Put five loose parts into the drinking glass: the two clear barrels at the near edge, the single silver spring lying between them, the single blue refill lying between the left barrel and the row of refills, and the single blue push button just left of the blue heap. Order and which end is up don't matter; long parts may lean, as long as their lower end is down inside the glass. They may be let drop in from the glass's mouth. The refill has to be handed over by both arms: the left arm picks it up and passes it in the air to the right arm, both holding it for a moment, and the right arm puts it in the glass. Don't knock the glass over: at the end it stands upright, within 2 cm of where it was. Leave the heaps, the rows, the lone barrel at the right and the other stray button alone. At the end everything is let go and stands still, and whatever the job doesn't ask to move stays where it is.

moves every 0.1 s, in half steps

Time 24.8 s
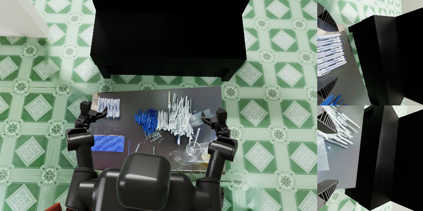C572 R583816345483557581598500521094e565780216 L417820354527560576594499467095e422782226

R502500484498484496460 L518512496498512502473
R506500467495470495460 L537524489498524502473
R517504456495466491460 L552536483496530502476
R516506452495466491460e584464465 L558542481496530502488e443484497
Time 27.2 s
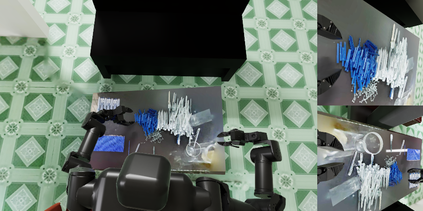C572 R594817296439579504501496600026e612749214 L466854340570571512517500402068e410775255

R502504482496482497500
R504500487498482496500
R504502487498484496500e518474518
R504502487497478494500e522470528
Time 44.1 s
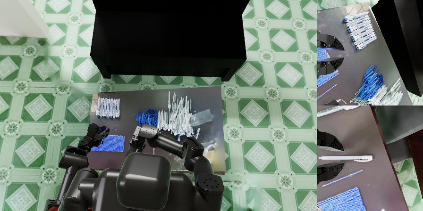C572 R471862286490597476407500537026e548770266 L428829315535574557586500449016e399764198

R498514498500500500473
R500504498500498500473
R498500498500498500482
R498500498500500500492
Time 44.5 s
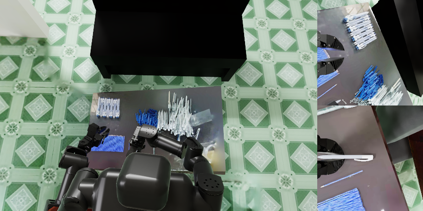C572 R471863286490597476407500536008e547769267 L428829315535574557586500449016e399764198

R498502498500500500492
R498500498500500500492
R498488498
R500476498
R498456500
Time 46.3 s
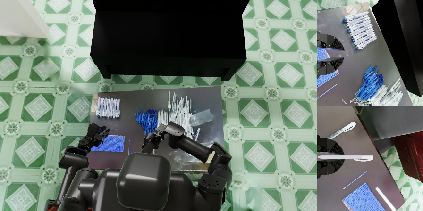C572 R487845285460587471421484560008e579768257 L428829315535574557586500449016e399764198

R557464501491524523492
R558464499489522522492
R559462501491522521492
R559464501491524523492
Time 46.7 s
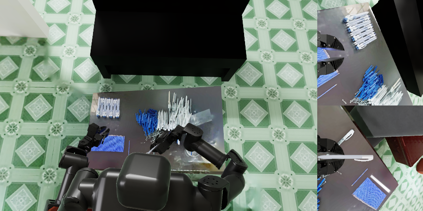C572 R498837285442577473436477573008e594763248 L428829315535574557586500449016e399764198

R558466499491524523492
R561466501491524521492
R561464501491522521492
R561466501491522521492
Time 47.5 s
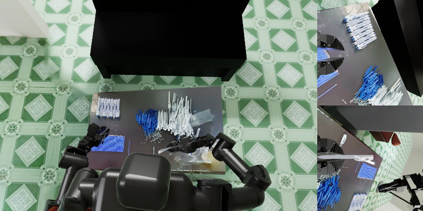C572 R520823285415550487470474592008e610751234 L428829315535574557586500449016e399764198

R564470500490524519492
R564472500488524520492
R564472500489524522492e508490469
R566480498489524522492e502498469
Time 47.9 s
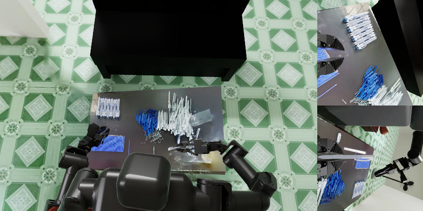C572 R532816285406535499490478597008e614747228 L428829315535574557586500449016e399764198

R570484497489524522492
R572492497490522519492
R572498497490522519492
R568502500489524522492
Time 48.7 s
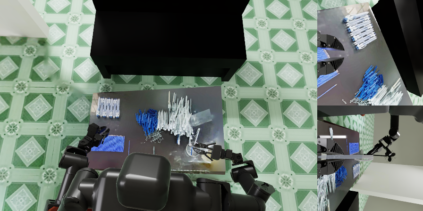C572 R556813286403509524524493597008e610753221 L428829315535574557586500449016e399764198

R511530495492514513492
R508524497495510509492
R502520500499506506492
R500518502499506504492
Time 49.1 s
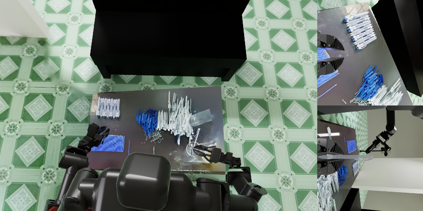C572 R557818285405503531531499595008e604760220 L428829315535574557586500449016e399764198

R502512504498506502492
R502512502
R500514500
R500512502
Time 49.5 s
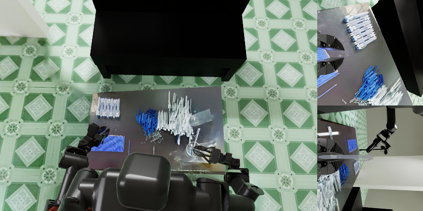C572 R557821285406502533533501594008e601762220 L428829315535574557586500449016e399764198

R502506504502500500520
R502502504502500500520
R500500504502500500517
R500498504502500500507
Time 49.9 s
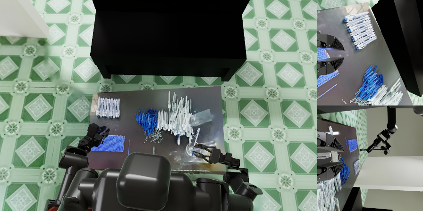C572 R557822285405502532532500595025e600764221 L428829315535574557586500449016e399764198

hold
hold
hold
hold
R488482501499498490491
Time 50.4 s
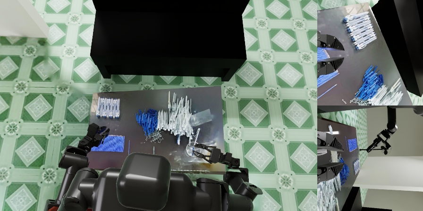C572 R557822286406504533533500594026e601762221 L428829315535574557586500449016e399764198

R474466503497496478491
R456472501495492474493
R432488502495490476500
R424500503495490478500
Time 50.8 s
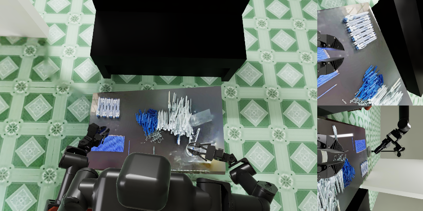C572 R549819287407520530530497595018e613749220 L428829315535574557586500449016e399764198

R429504509497492476500
R431514509497492476500
R433520508497492476500
R435526508495492476500
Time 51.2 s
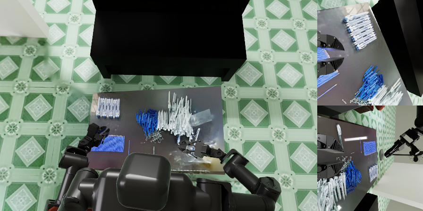C572 R534824290411540523523495597018e616743223 L428829315535574557586500449016e399764198

R436526508497492476500
R437528510497492474500
R433528508497492476500
R433526510497492476500e477536513
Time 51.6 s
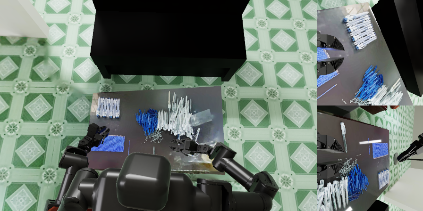C572 R523832292420557517517494598018e614746227 L428829315535574557586500449016e399764198

R435528508497494476500
R433524512497494478500
R435528510497492476500
R433528510497492476500
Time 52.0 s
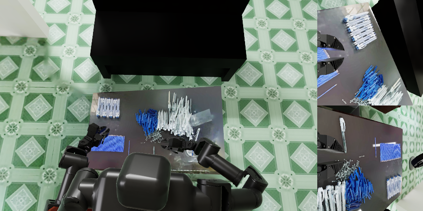C572 R511839294431572513512494599018e607756232 L428829315535574557586500449016e399764198

R433528510497492476500
R435528508497492476500
R435530508497494476500
R435530508497494474500
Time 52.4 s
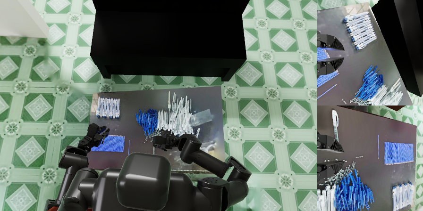C572 R499845296445583508507495600018e594765241 L428829315535574557586500449016e399764198

R442530507495492476500
R462520505498494486500
R474520505498496484500
R478522503498496482500
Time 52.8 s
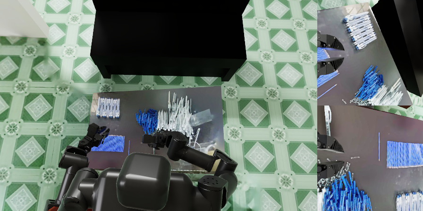C572 R492850297455589505503496600018e584769250 L428829315535574557586500449016e399764198

R468512504498496486500
R488512501499498490500
R488510501499496488500
R492512501498496484500
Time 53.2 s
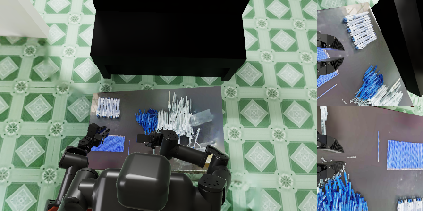C572 R487852298464593502500498600018e575770256 L428829315535574557586500449016e399764198

R484508502498496486500
R490510501499498488500
R492508503498496484500
R492508501498494480500
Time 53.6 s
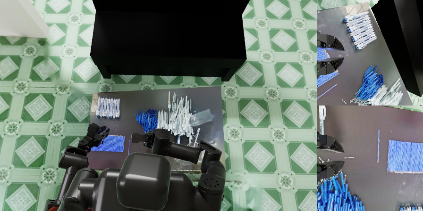C572 R485853298472596500498499600018e568770261 L428829315535574557586500449016e399764198

R490506503498496482500
R498506500499498490500
R502504502
R506502499
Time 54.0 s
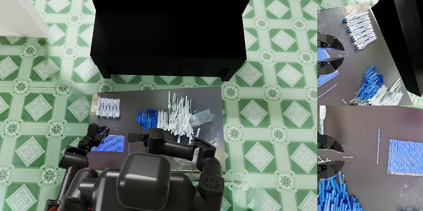C572 R484854299479598499496501600018e562769265 L428829315535574557586500449016e399764198

R504502500
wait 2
R492514499
R482526500
R473534495
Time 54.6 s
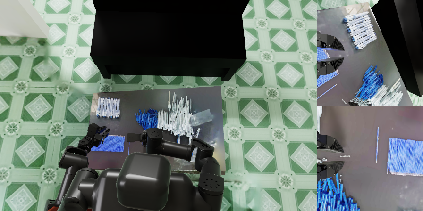C572 R482857299480598499496500600018e560770265 L428829315535574557586500449016e399764198

R473536495
R483530496
R494524497
R500518498
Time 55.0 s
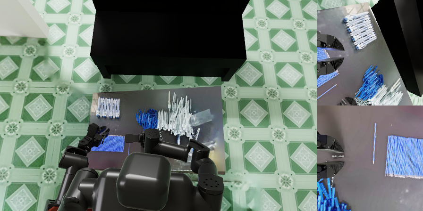C572 R479863299480598499496500600018e556771264 L428829315535574557586500449016e399764198

R498512496
R496504499500500502481
R498502498500500502481
R500502498500500500488
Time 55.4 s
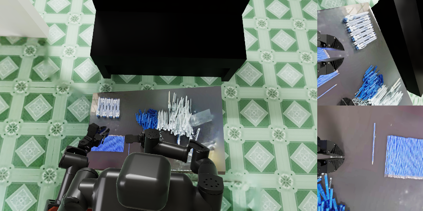C572 R479863299479598499495500600003e555771264 L428829315535574557586500449016e399764198

hold
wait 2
R502490498
R502478498
R498456500
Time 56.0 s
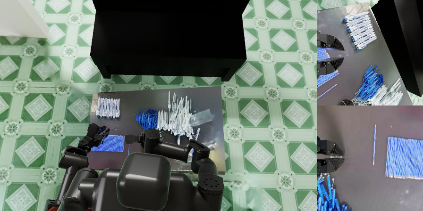C572 R479861298480598499496501600003e556771264 L428829315535574557586500449016e399764198

R494442503
R495460505
R494484503
hold
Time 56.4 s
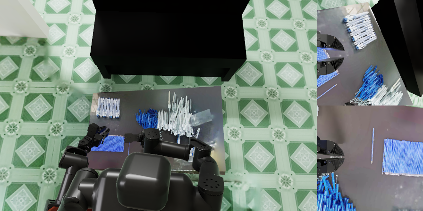C572 R479855299480598499496500600003e558770266 L428829315535574557586500449016e399764198

hold
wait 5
R516488486500504504498
R533476472501506508498
R544470464501508510498
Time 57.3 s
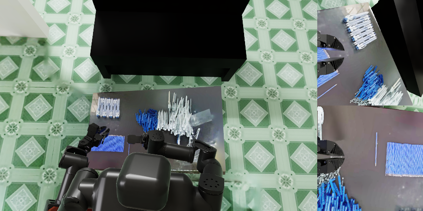C572 R483853296478597500498500600003e563770263 L428829315535574557586500449016e399764198

R544464466501508512498
R549462472501508512498
R553464475501508512498
R554464481501506510498
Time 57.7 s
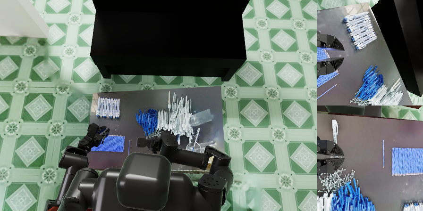C572 R495845290470595503504498600003e580769254 L428829315535574557586500449016e399764198

R557464485501506510498
R555462491501508512498
R560464493501508512498
R558464497501508510498
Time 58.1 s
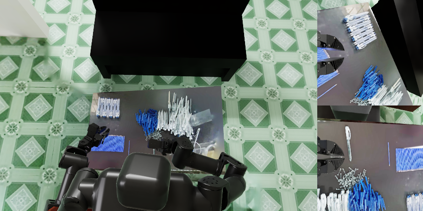C572 R507838288463593505509498600003e595764244 L428829315535574557586500449016e399764198

R560466499501508510498
R560464499501508512498e557466437
R564466498501508510498e554460435
R562466496501508510498
